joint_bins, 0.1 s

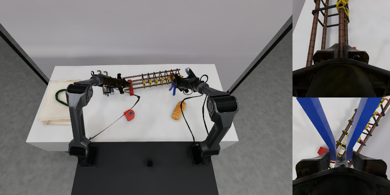R joints 3 107 -58 61 16 -6, 438 -207 173, 57 30 -76, 49 62 61, 43. L joints -8 130 -81 -68 40 -49, 468 116 110, 32 -66 -68, -95 -19 -26, 12. Camera -161 3 1003, 51 -1 -86, -1 -100 1

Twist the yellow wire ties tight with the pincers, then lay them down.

128 128 128 140 128 131 0 128 128 128 128 128 128 0
